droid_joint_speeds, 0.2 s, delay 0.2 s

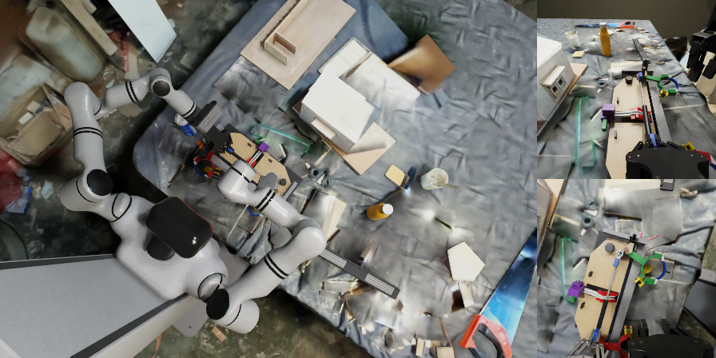R joints 93 77 -125 -95 -77 -91 341, 241 -8 203, -2 15 -99, -95 -31 -3, 31. L joints -41 -68 118 84 -115 -67 -296, 337 95 137, 1 -67 -74, -100 -2 0, 9. Camera 179 -200 1321, 14 11 -98, 63 -78 0

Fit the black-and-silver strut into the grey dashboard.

[0.00, 0.00, 0.00, 0.00, 0.00, 0.00, 0.00, 0.51, 0.02, 0.03, -0.01, -0.01, -0.02, -0.03, 0.05, 1.00]
